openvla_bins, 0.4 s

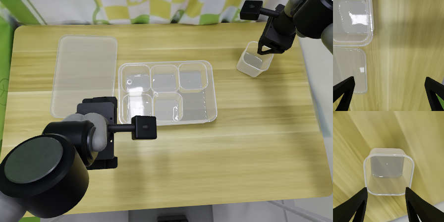R 277 -188 567, -6 19 98, 42 -88 19, 47. L -132 54 443, -5 22 97, 6 97 -22, 89. Camera 623, 5 -20 -98

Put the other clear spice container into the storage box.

134 126 129 128 129 131 133 128 128 128 128 128 128 253
